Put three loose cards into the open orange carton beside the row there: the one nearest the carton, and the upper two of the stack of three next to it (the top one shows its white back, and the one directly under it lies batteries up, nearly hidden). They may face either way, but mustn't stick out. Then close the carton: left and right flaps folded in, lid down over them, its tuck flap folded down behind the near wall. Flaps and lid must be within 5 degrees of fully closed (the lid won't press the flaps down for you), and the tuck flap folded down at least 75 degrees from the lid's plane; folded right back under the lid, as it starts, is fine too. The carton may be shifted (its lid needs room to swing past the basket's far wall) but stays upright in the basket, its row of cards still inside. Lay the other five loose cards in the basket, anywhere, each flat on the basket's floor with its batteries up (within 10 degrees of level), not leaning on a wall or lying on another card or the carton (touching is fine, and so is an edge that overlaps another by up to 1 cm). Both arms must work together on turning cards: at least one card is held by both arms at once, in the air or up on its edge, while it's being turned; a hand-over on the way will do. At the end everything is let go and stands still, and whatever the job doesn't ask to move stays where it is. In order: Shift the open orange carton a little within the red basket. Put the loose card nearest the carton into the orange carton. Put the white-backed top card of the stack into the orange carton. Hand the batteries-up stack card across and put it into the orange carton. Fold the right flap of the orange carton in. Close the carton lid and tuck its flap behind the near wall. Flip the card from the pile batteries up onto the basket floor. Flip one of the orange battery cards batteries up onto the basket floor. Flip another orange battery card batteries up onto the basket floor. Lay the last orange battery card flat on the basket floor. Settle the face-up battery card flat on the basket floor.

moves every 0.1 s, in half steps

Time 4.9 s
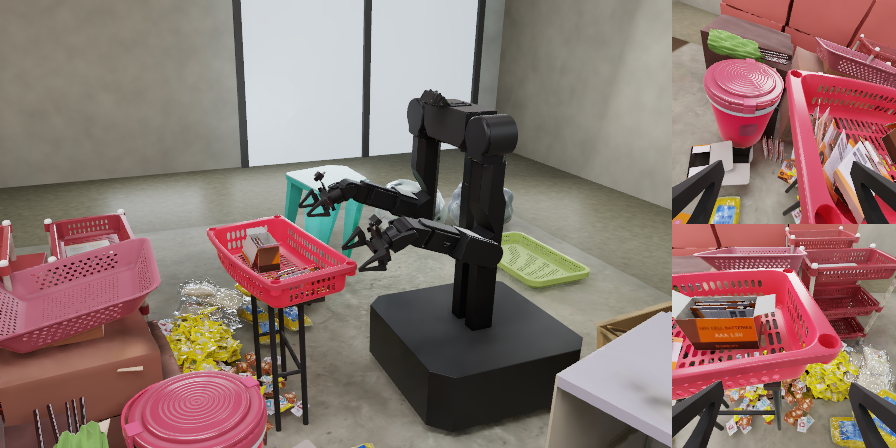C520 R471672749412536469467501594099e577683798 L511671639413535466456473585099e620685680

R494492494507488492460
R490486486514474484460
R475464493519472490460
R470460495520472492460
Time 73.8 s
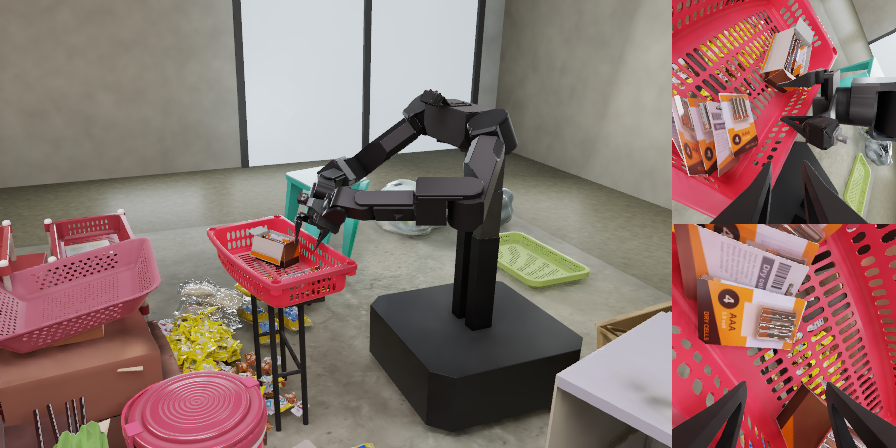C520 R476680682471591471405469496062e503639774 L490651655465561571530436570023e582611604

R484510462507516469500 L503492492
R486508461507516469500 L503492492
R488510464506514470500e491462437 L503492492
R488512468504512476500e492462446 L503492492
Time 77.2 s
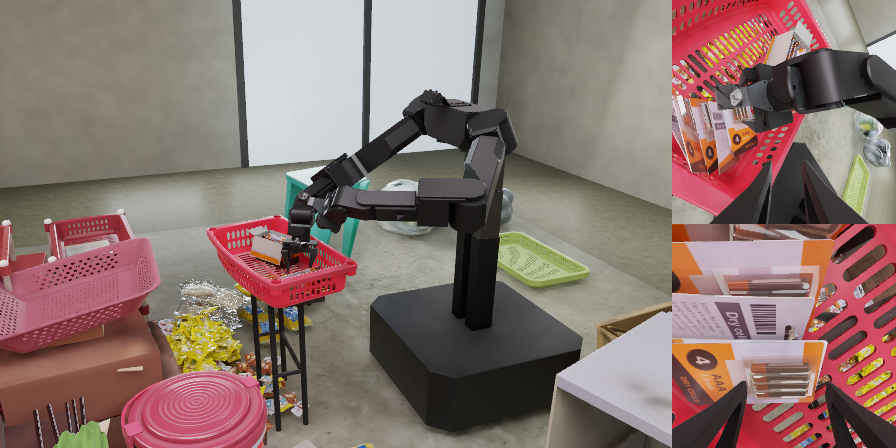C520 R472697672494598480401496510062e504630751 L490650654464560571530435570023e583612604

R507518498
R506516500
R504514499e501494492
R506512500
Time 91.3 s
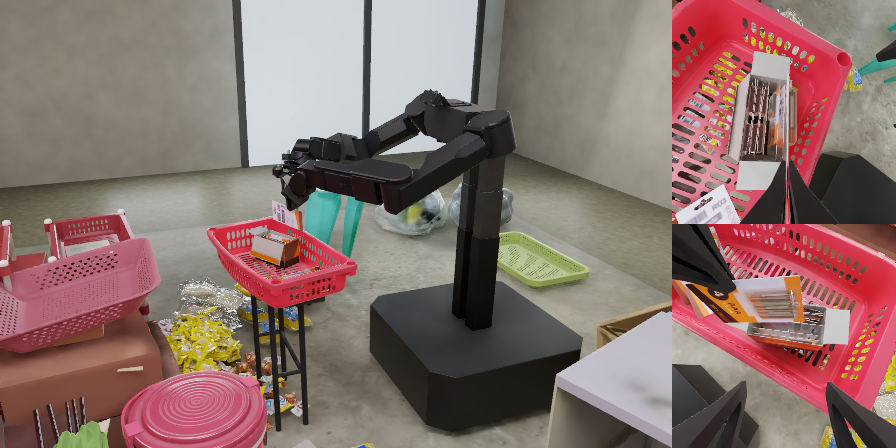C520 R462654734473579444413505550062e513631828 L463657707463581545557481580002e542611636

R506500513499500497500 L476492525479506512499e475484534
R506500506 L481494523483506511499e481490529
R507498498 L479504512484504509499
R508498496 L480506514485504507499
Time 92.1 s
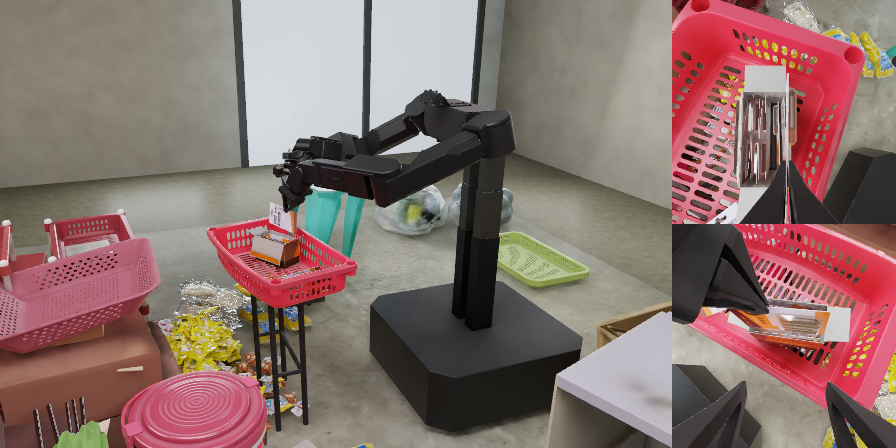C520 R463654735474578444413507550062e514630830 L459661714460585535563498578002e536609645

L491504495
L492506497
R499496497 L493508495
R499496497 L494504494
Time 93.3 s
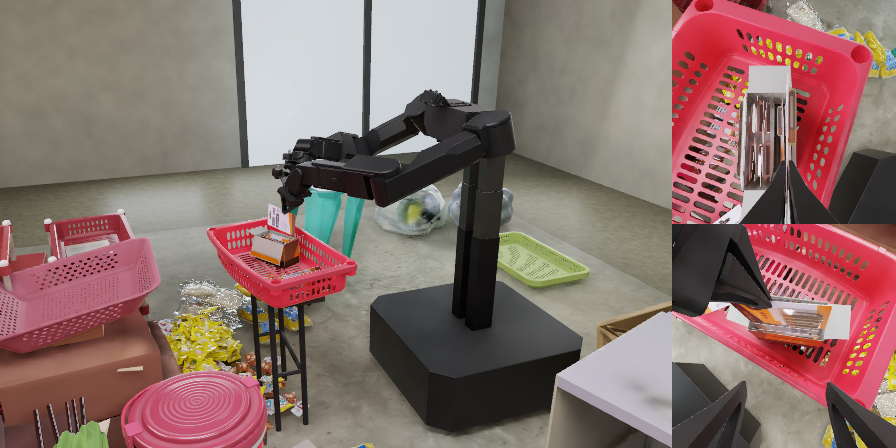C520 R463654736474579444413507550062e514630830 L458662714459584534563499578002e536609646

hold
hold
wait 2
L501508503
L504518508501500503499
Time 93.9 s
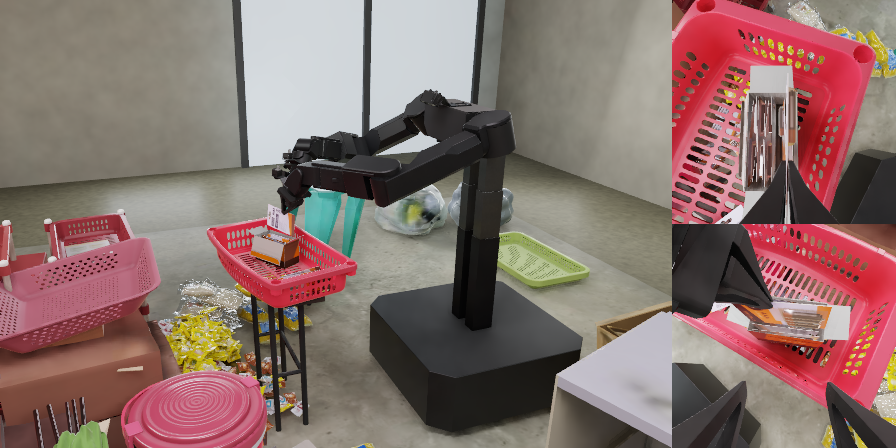C520 R463654735474579444413507549062e514629830 L458663713457584533563501578002e536610646

L504518508
L511524506
L508522507
L507522505
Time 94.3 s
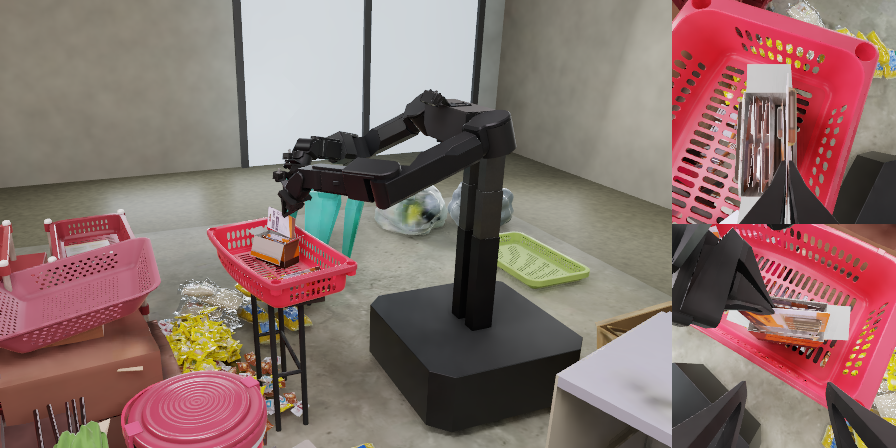C520 R463654735474579444413507549062e514629830 L458666714457584534563501578002e536611646

L507518505
L504518501
L503518499499500497499
L504518499
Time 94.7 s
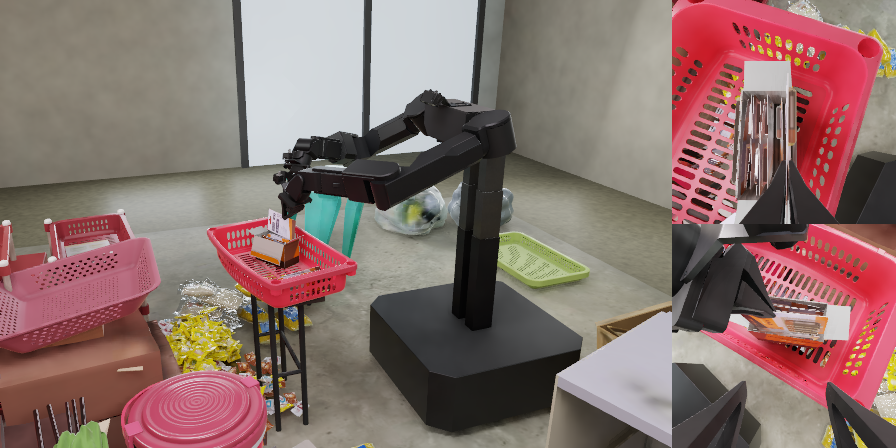C520 R463654735474579444413507549062e514629830 L458668714457584533563501578002e536612647

L504516499
L504514501
L504512501
L506510502
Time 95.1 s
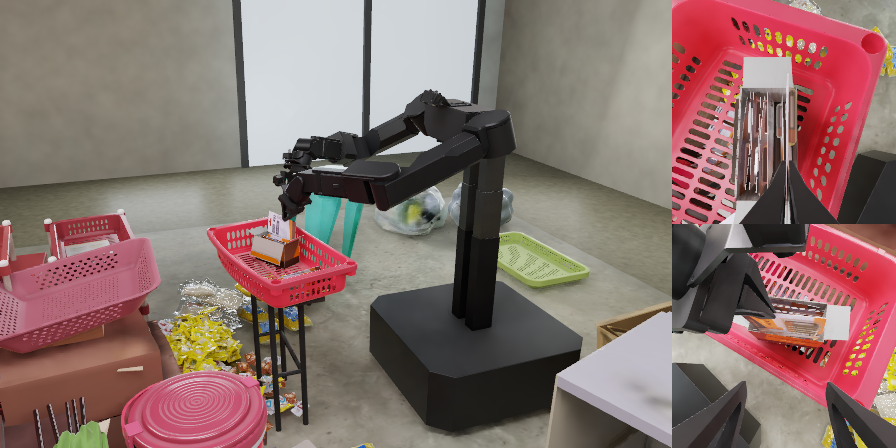C520 R463654735474579444413507549062e514629830 L458669714458584533563501578002e536613647

L504508501
L506508502
L504508501
L504508501
L504508501
L506508502
L506506502
L504506501
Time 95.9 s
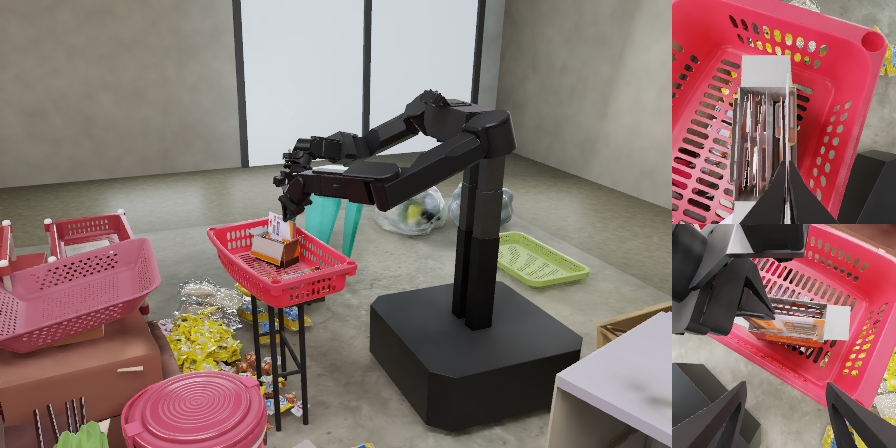C520 R463654735474579444413507549062e514629830 L458669714458584533563501578002e536613647

L504502501
hold
L504502501
L502502501
L502502501
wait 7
L498506495499500497499
L493510489
L490518488498498495499
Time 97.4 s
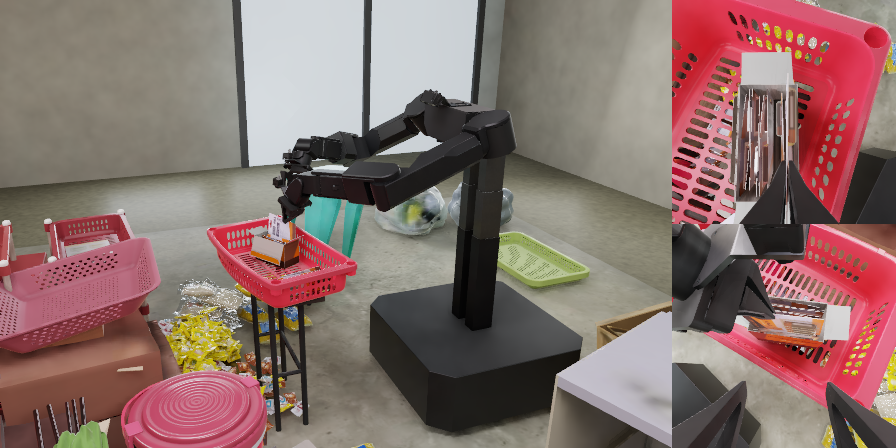C520 R463654735474579444413507549062e514629830 L458671713459585533563501577002e536613648

L489524490496498494499
L491534495496498494499
L494540498496498494499
L496546499496498494499
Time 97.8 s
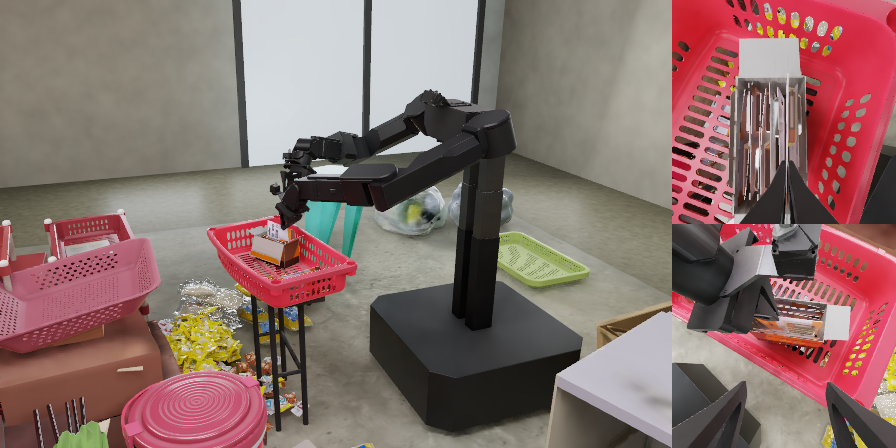C520 R463654735474579444413507549062e514629830 L457677713462587531563500577002e534614651

L494548500494498494499
L494542498494498494499
L496536501495498496499
L496524499
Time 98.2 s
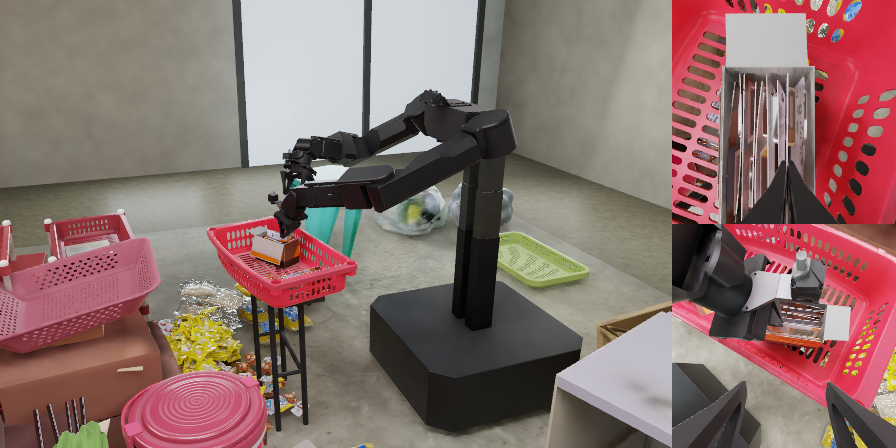C520 R463654735474579444413507549062e514629830 L456684713465589528563500578002e533617656

L498518499
L498508499
L498506499
R492506497506488506507 L501504498499500497514
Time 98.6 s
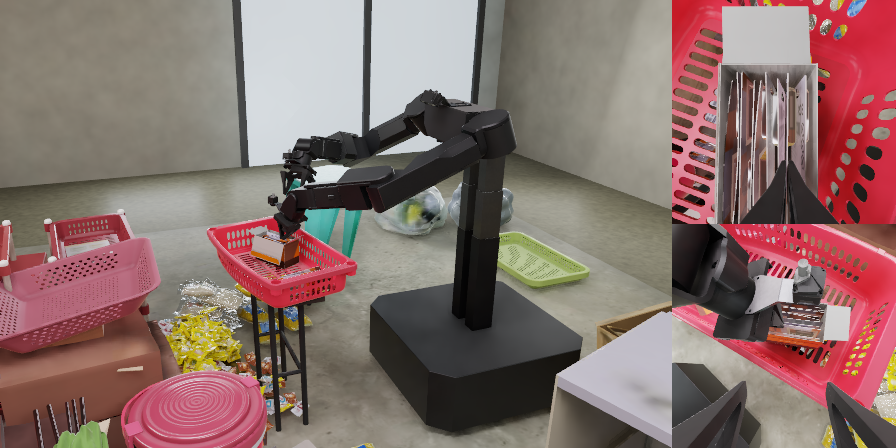C520 R464654735475579444412506547064e513629830 L456685713465589528563500578003e533617657

R484512496514476516507 L501504498499500497507
R467516503517476519500 L502476494
R462522505518480515500 L505450487
R463524504518480515500 L511424483e514480450
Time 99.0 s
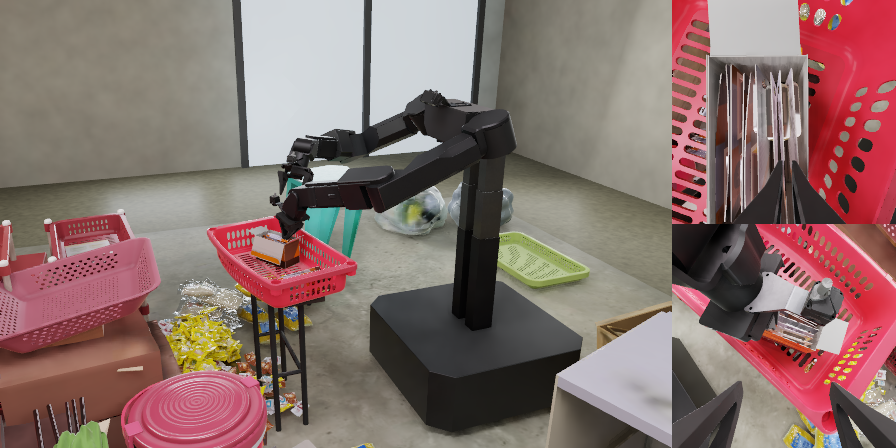C520 R461655735475581447405488527069e511625828 L459684714469591526563500577007e533617655

R467522497518478515500 L509408469504500506500e521476437
R476518496512488509500 L497424473505500510500
R479516486508488507500 L510444459504502512500
R482520485512478513500 L527452448508502513500
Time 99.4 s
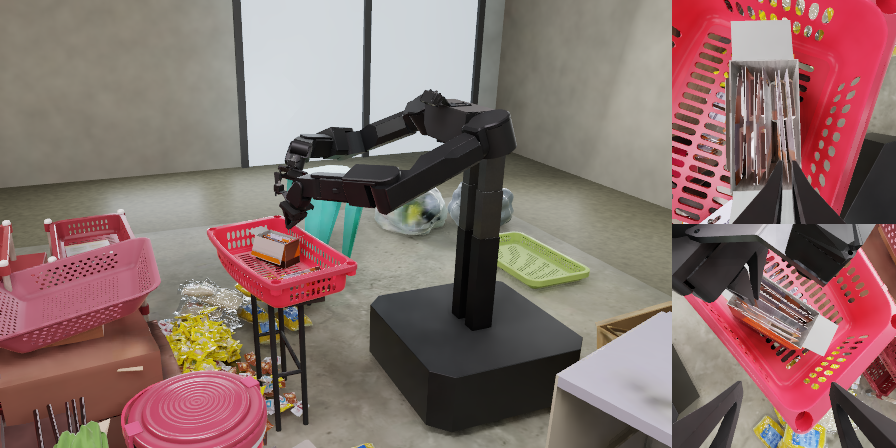C520 R457658736473584452404476512069e508622827 L462673710465589531565499576007e537615646

R482516485510486508500 L524460445507500511500
R481514487508488507500 L528478440508500513500
R482516485509482510500 L538484452513504517500
R482516485510484508500 L556496446515506516500
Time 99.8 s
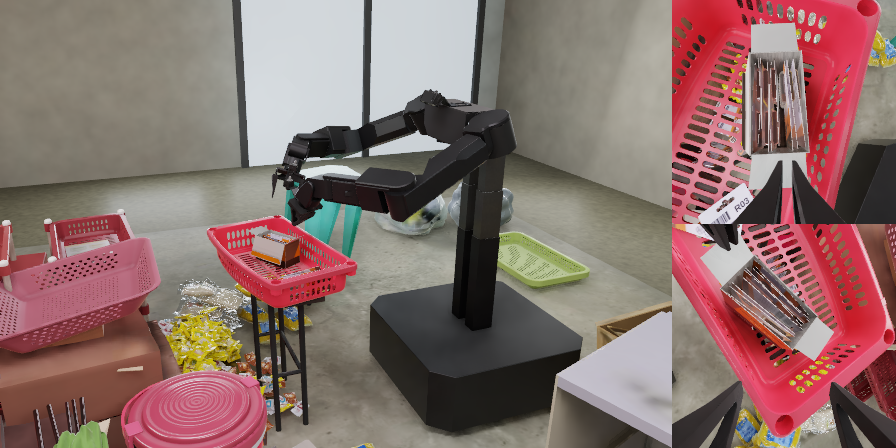C520 R454659736472585455405468499069e506620824 L468669701457582538566500575007e547616632

R480514484511484510500 L555508430514502516500
R480516484511482510500 L556504433514502516500
R482516485509484510500 L553498442514504516500e582526438
R480518484512480513500 L544504450512502513493e571526451
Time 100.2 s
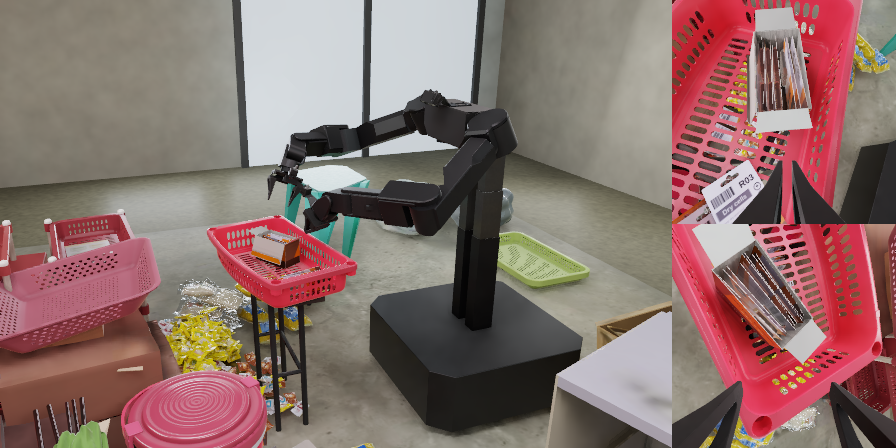C520 R451661735470586458410460483069e503617821 L478671691450572548569500573004e560621620

R478520486516474514500 L533512457512500513493
R475518480516474514500 L515516476505502508500
R475516480515474516500 L498516487503498503500
R478518484517474517500 L487510495
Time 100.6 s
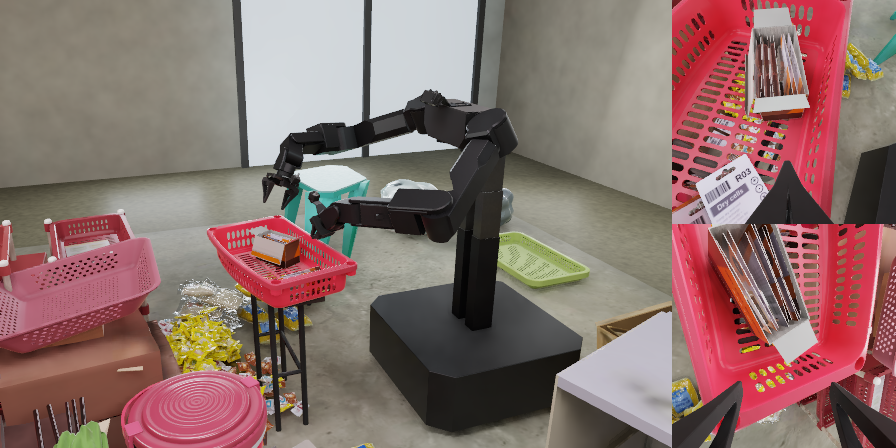C520 R446664735466586462422452460069e500614816 L481674688447567552570500572000e566624616

R480520484518474515500 L488512498
R480518480516474514500 L491506501
R480518480516474514500 L496502501
R482524479514476514500 L497500497
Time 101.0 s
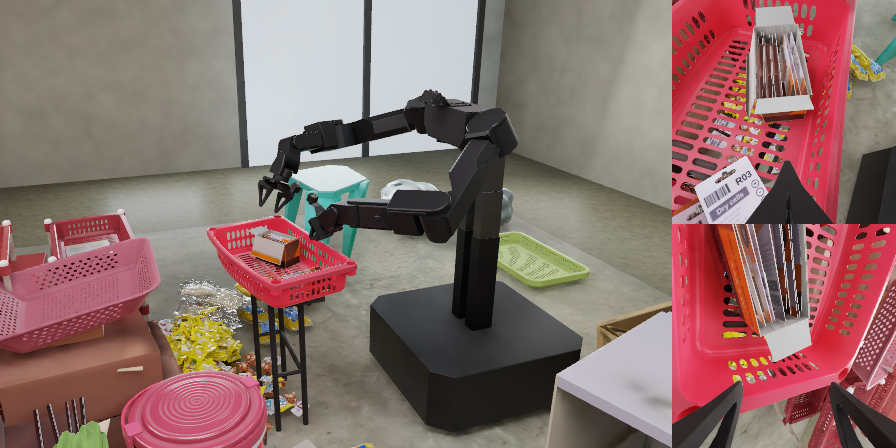C520 R442667734462586465438449441069e498611812 L480675688446567552570500572000e566625617

R483528481513482511500 L497500497
R490524481509490505500 L497500497
R490518480 L497500497
R488514481 L497500497
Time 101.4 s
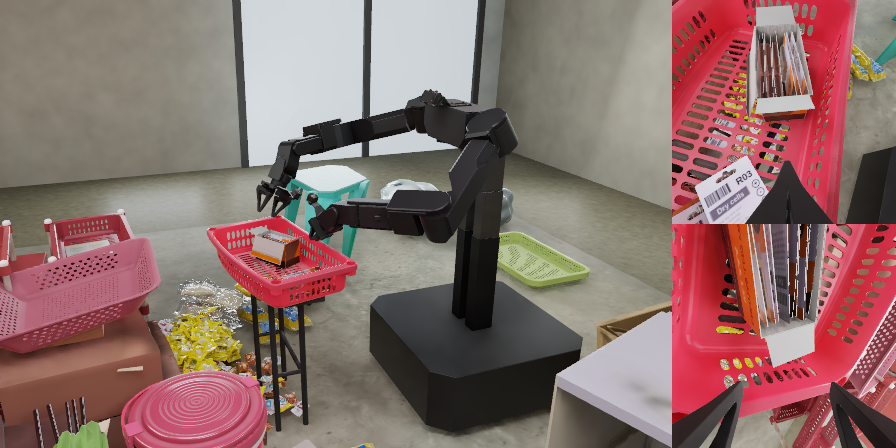C520 R440670733462586467444450434069e497609809 L480675688446567552570500572000e566625617

R489518483502498501500
R491518484
R493516483
R492514480
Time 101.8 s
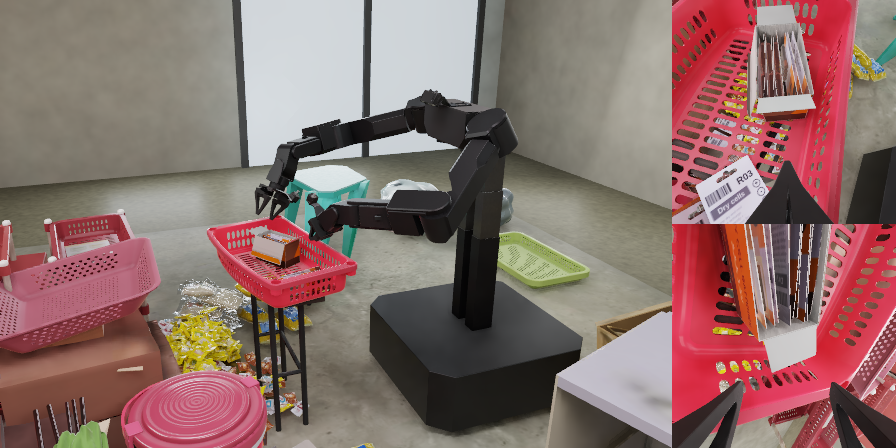C520 R439673732462586467444450434069e496609808 L480675688446567552569500572000e566625617

R492516480
R495514485
R498510487
R498508489
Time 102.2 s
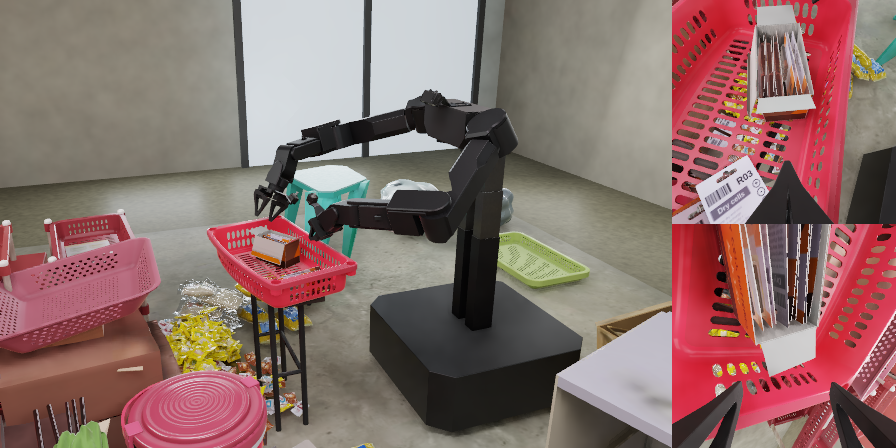C520 R438674732462586467444450434069e496610806 L480675688446567552569500572000e566625617

R498508489
R498508489
R500506487
R500506487
R502506488
R502506490
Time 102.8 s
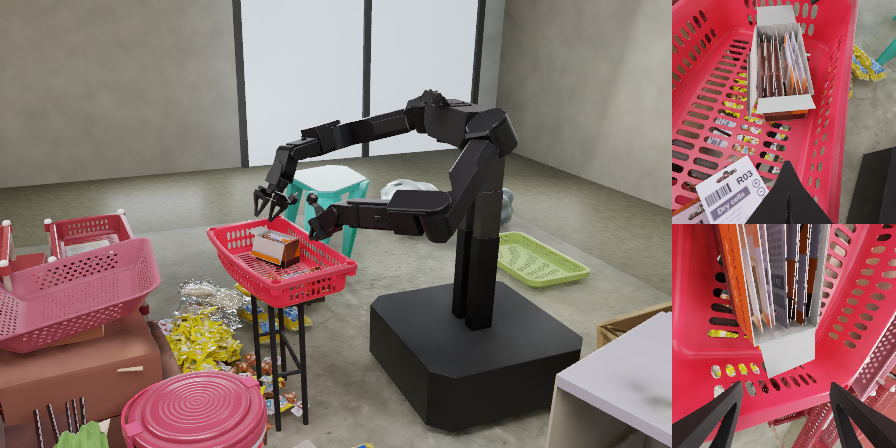C520 R438674731462586467444450433069e496610806 L480675688446567552569500572000e566625617

R501506492
R500504494
R501504498
R500504500
hold
R501504498
R501504498
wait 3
L492506510
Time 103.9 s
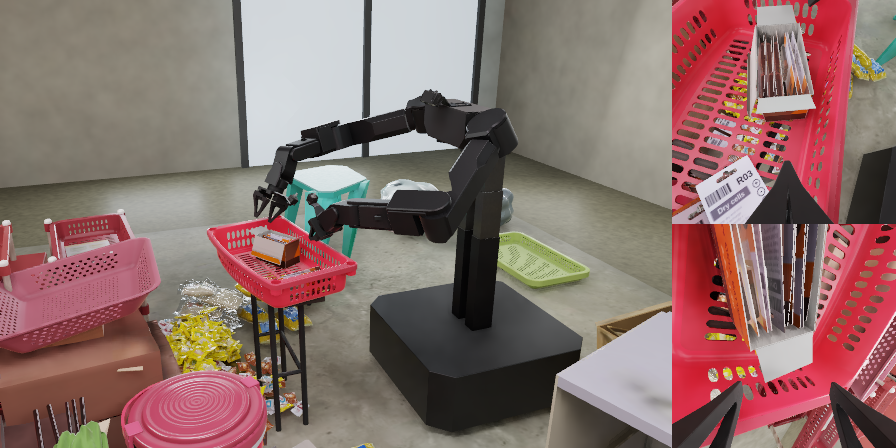C520 R438674730462586467444450433069e495610805 L480675688446567551569500572000e565625618

L486512521
L482520526
L483528524
L482534515
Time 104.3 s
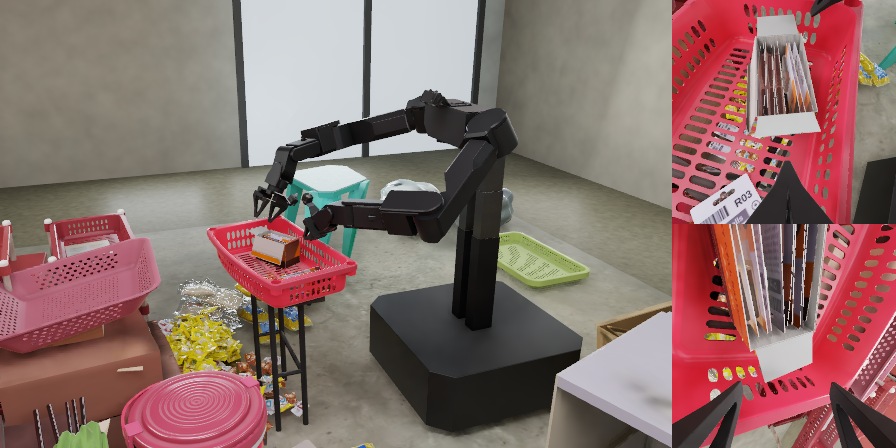C520 R438674730462586467445450433069e495610805 L475676692445565552569501572000e561626621

L486540516
L489540517
L494536517
L497528509
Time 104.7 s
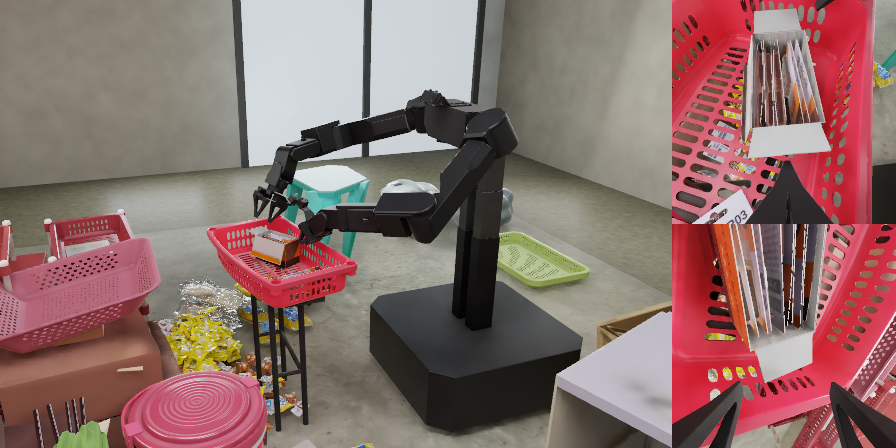C520 R438674730462586467445450433069e495610805 L471681696445566552569501572000e558628626

L501522504
L498516506
L496514511
L494510517
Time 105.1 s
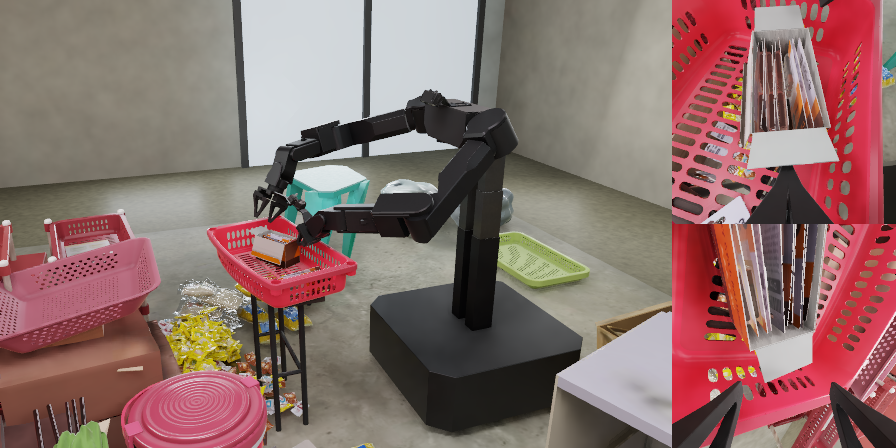C520 R438674730462586467445450433069e495610805 L470682697445566551569501573000e556629627

L492508516
L495506507
L500506500
L498490499
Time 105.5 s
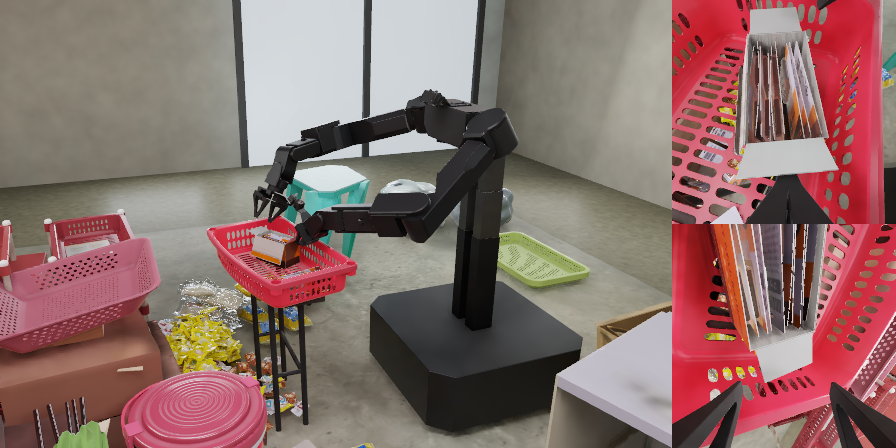C520 R438674730462586467445450433069e495610805 L469683699446566551569500572000e555629629

L495474502
L490464511
L481454519e487490508
L474458531e479494518
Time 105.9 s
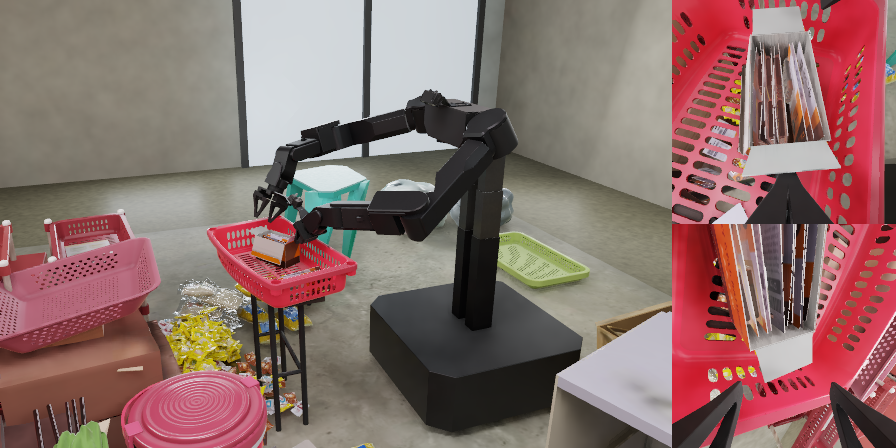C520 R438674730462586467445450433069e495610805 L467681700447568550569501573000e553629630

L466468535
L469490527
L466500518
L475512510
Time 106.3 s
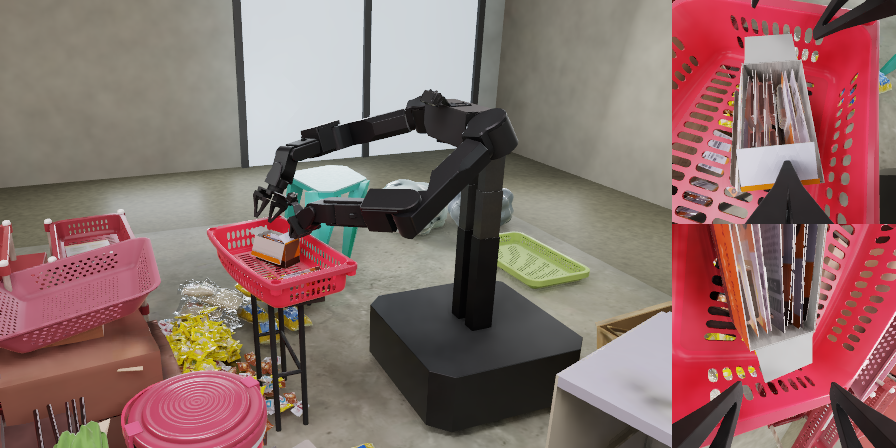C520 R438674730462586467445450433069e495610805 L462680706447567552569500572000e549629636

L483516507
L491516501
L499520497
L501516498
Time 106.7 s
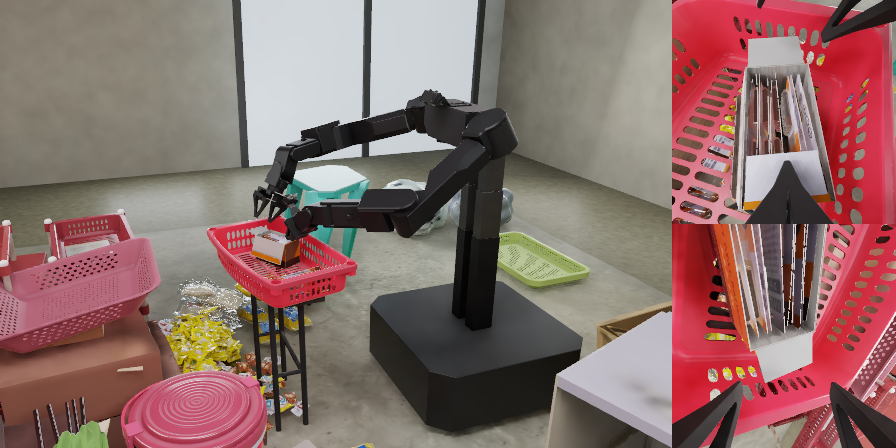C520 R438674730462586467445450433069e495610805 L460681706445566552569500573000e547630638

L503512499
L502510501
L504510499
L504510501
L504510501
L504490501
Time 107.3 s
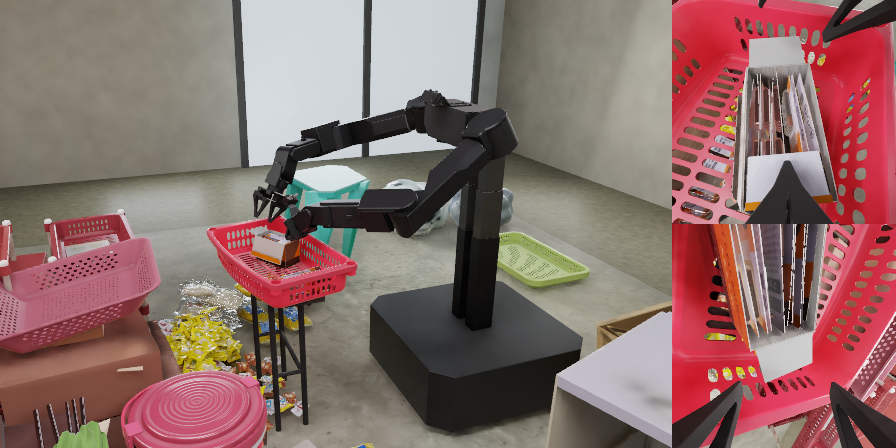C520 R438674730462586467445450433069e495610805 L460682706445566552569500573000e548629638

L504470501
L516464474
L523464447503502503500
L519486413
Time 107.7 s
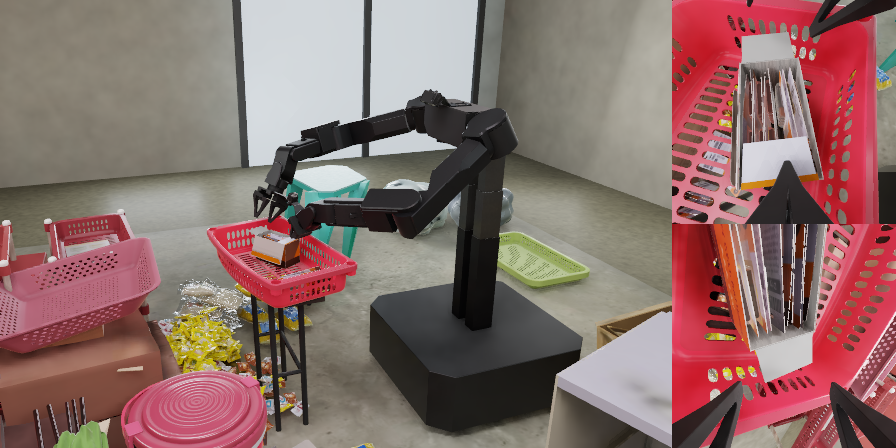C520 R438674730462586467445450433069e495610805 L464680703447567552571501570000e550629634

L508502407501498503500
L504512425e531502468
L499508449e519504481
L495514456
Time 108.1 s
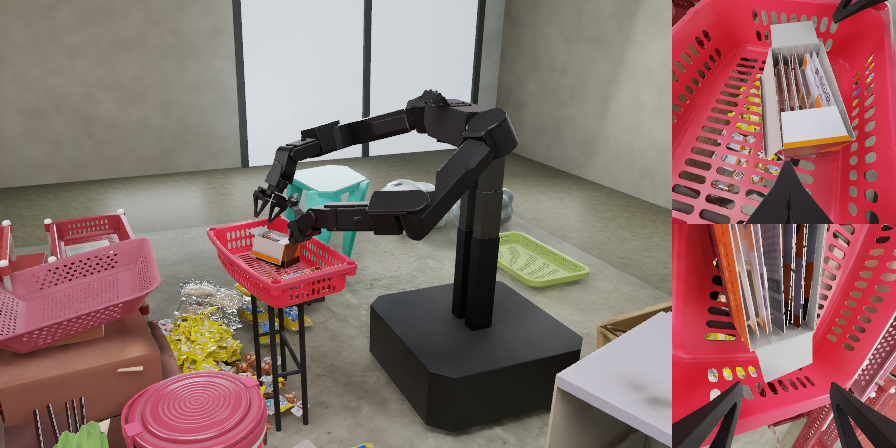C520 R438674730462586467445450433069e495610805 L463679693445565553571502570000e554628629

L504536465501498496500
L503544461
L502544465498498495500
L504536476
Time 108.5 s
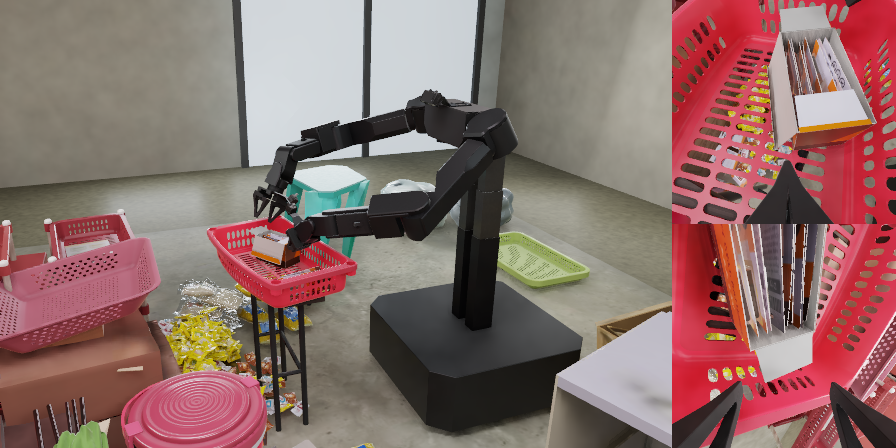C520 R438674730462586467445450433069e495610805 L463683688446564554571501570000e554628629

L503528480
L505524491
L505526498498502495500
L504528501
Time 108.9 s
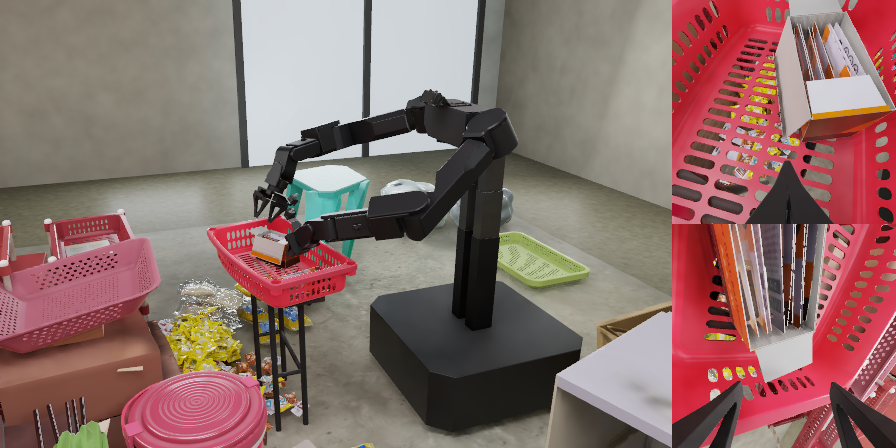C520 R438674730462586467445450433069e495610805 L462686686447566553571501570000e554628630

L501526503
L503518499
L505514498
L507512498
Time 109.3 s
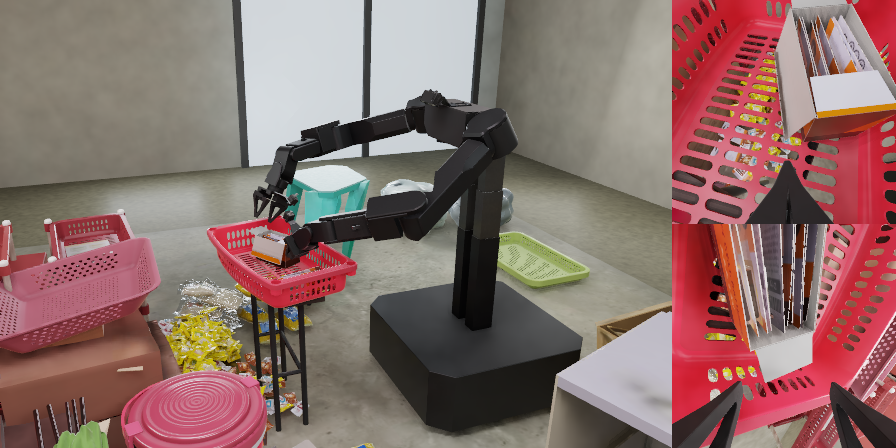C520 R438674730462586467445450433069e495610805 L462688686447566553571501570000e553629631

L506510500
L506510500
L506510500
L508510503
L508510503
L506508502
L506506502
L506506502
L506508502
L506506502
L506508502
L506508502
L506508502
L506508502
L506508502
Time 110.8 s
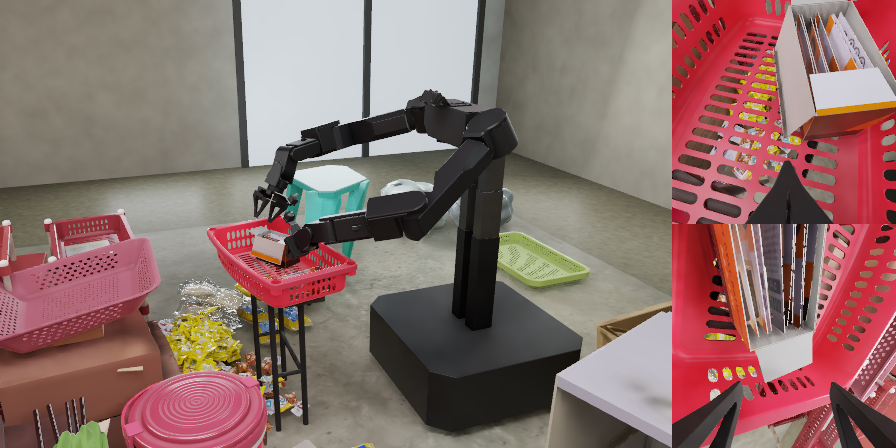C520 R438674730462586467445450433069e495610805 L462689686447566553571501570000e553629631

L504506501
hold
hold
hold
R503500499504488506500
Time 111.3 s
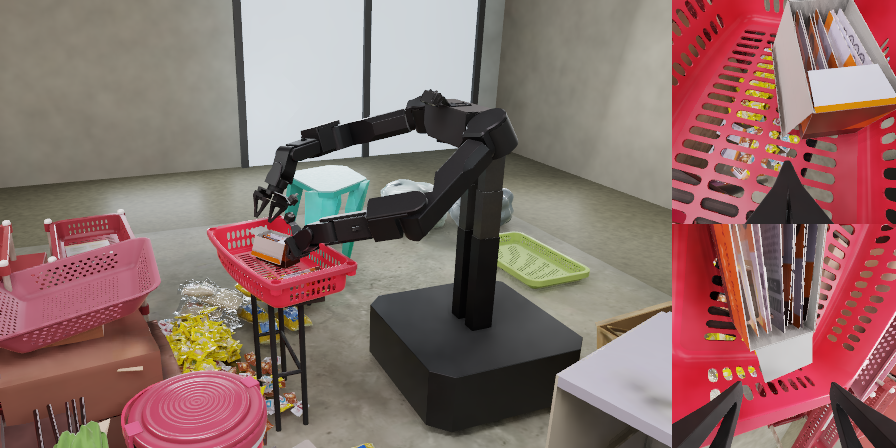C520 R438674730461586467446450432069e495610805 L462689686447566553571500570000e553629631

R507502498508478513500
R508506496509478512500
R505502491504482508500
R489508494502492507500
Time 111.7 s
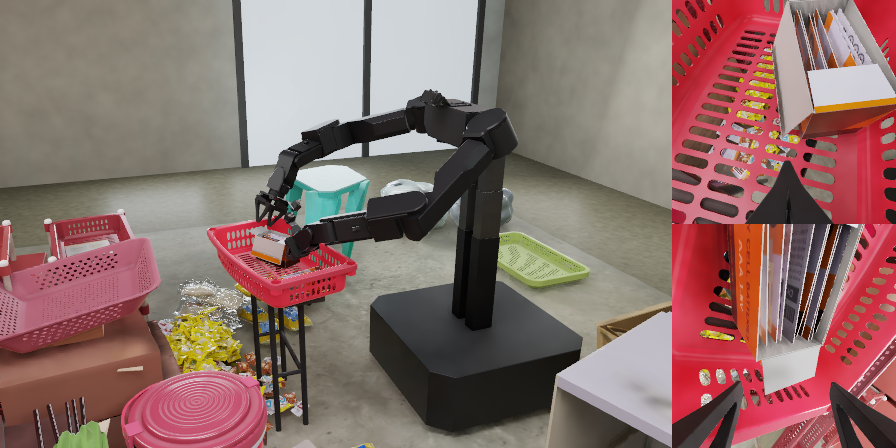C520 R438678729460585466458450424069e495609803 L462689686448566553571500570000e553629631

R485516495
R488522491
R491524490
R493518495
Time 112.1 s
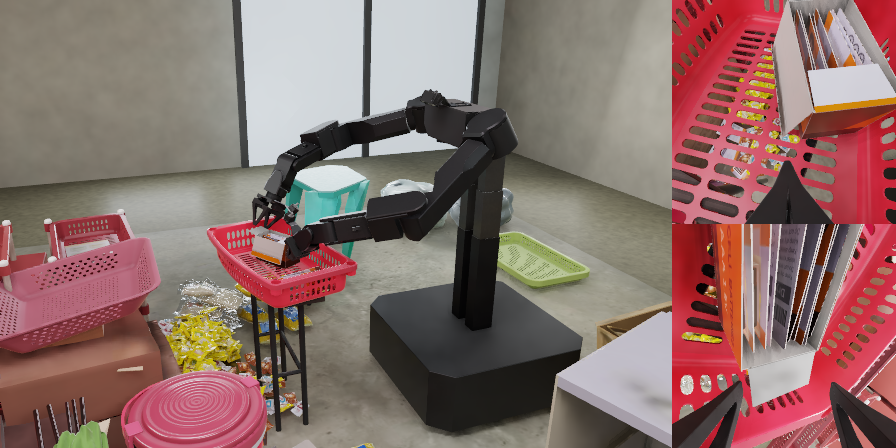C520 R436680726459584465460449424069e494610800 L462689686448567553571500570000e553629631

R495516502
R494514498
R495512492
R493508485
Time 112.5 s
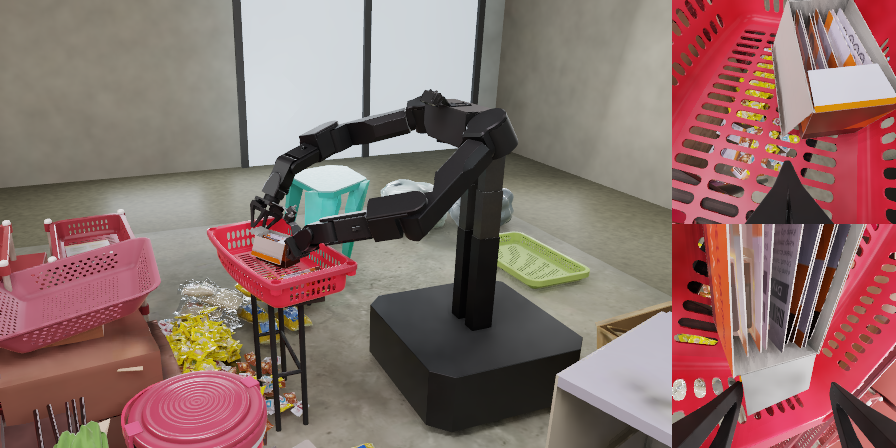C520 R434681725459585466459449424069e494610798 L462689686448567553571500570000e553629631

R490504486
R491502495
R495500502
R497480501
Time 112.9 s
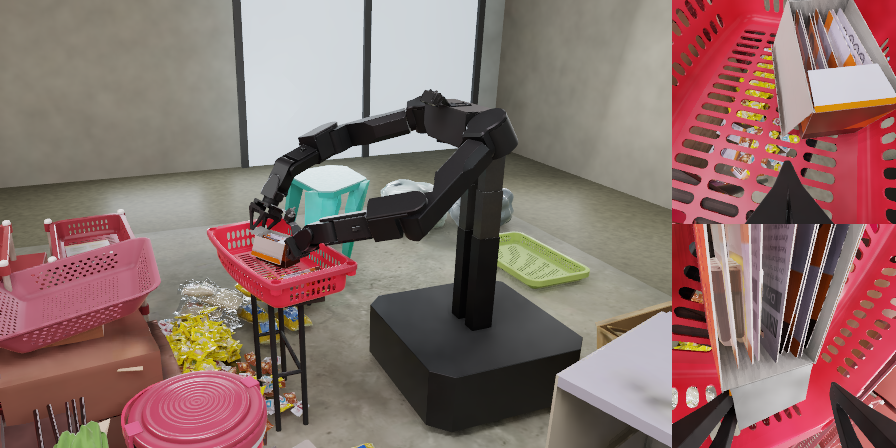C520 R434682724460585466459450424069e493610795 L462689686448567553571500570000e553629631

R497462497
R500446487
R506440479
R519452466
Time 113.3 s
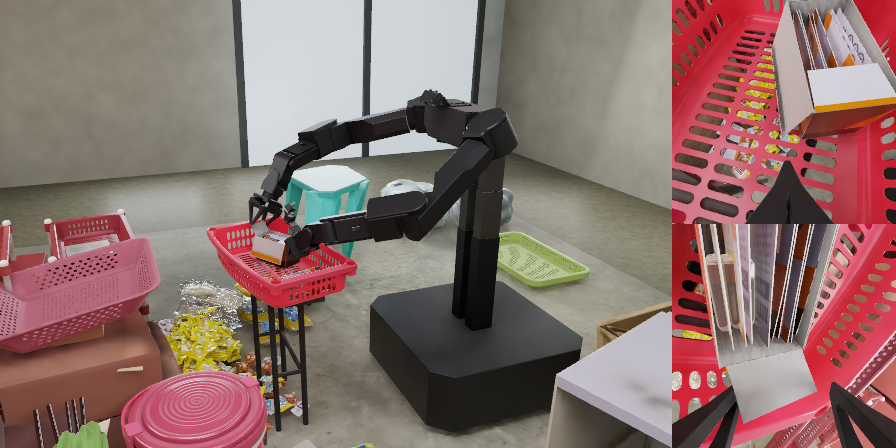C520 R434677723459586469457452423069e493607795 L462689686448567553571500570000e553629631

R526460458
R531478454496496501500
R535490445496494501500
R531508450494494498500
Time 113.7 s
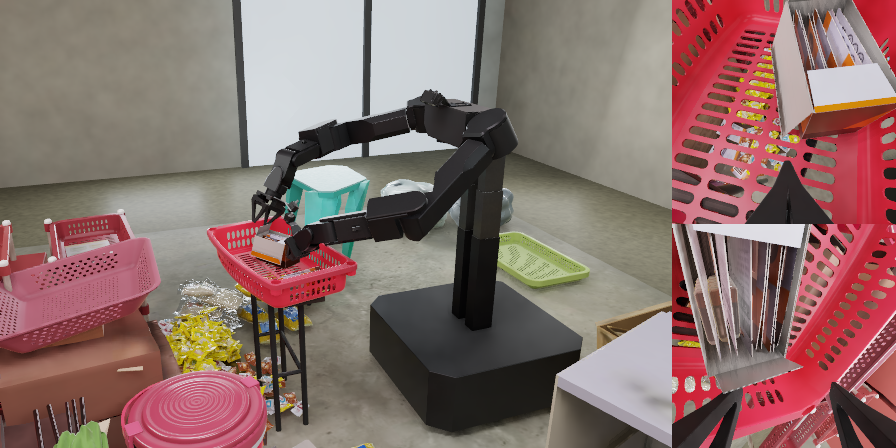C520 R437674718458585469458451424069e493608794 L462689686448567553571500570000e553629631

R527520461494494498500e504530484
R521532482e505532493
R515536493
R510522495
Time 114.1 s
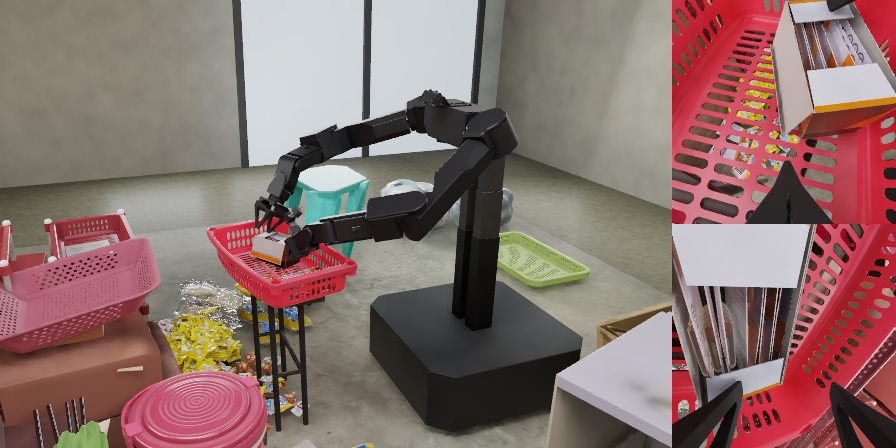C520 R440678714459585466459450424069e493611792 L462689686448567553571500570000e553629631

R506512494
R505510498
R506510502
R506510502
R504510501
R504490501
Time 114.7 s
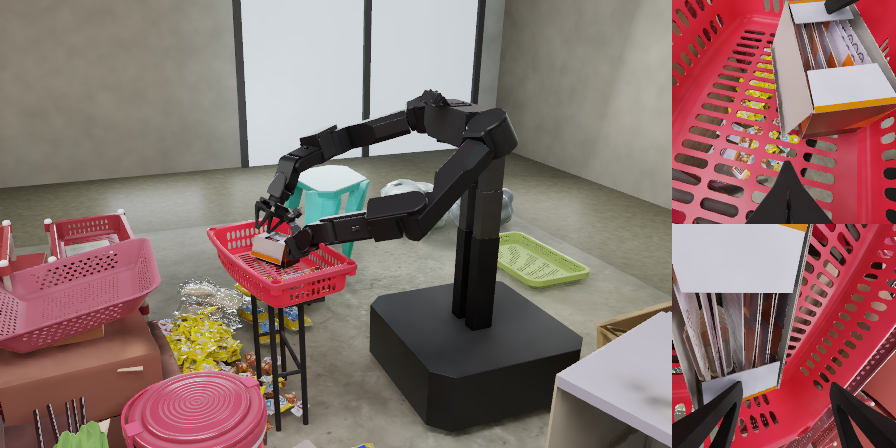C520 R440678713459584466459449424069e493611792 L462689686448567553571500570000e553629631

R504470501
R506450519
R507436539
R500430559
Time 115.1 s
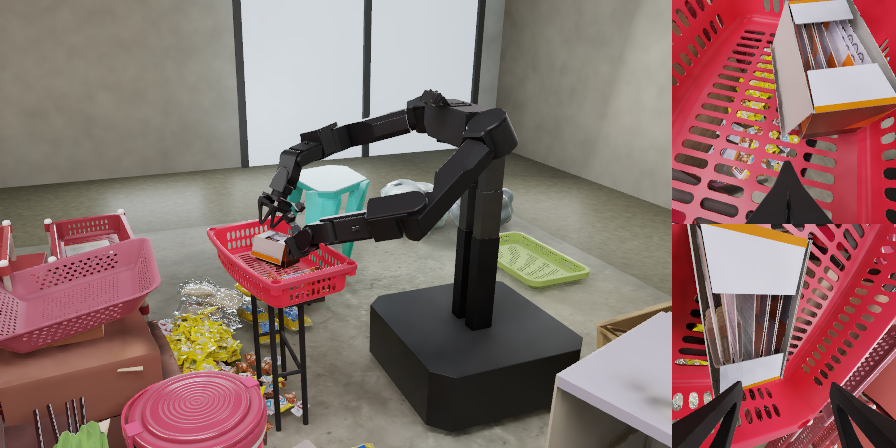C520 R442673716461586466459451423069e493609795 L462689686448567553571500570000e553629631

R488442574
R493458561
R500470534
R504472525
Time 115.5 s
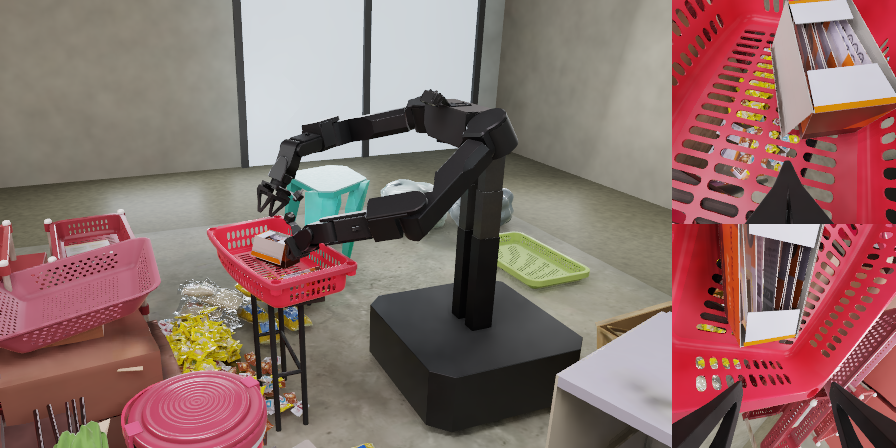C520 R441667726460585467459451423069e494606804 L462689686448567553571500570000e553629631

R502472529
R498472535
R495474532
R497476525
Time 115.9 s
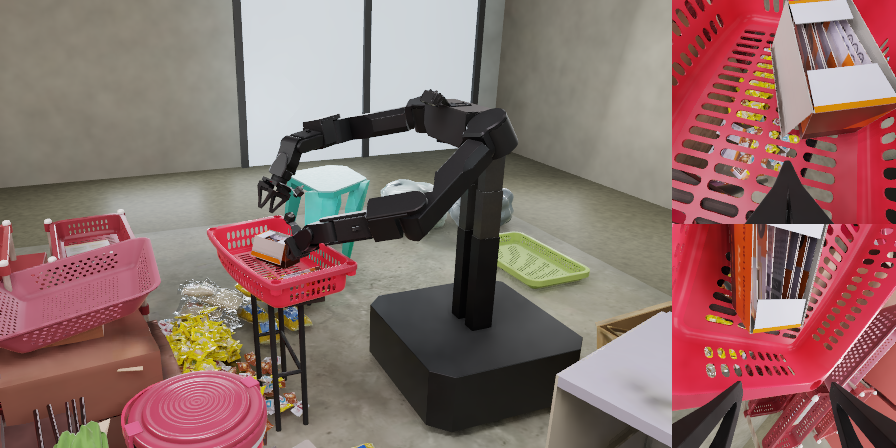C520 R441665730460585467459451423069e495604808 L462689686448567553571500570000e553629631

R499478521
R500478523
R499480527
R497480525
